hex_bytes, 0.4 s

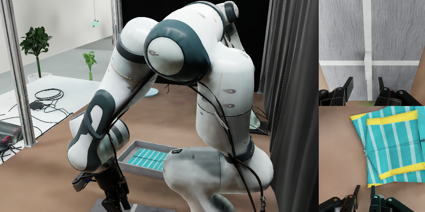R 266 687 1175, 0 100 0, -82 0 57, 21. L -114 673 789, 33 94 -8, 23 0 97, 47. Camera 758, 0 36 93, 100 0 0

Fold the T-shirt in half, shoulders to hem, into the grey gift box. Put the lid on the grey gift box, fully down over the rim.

86281996980F8037E9C0385382A9478077A4804783
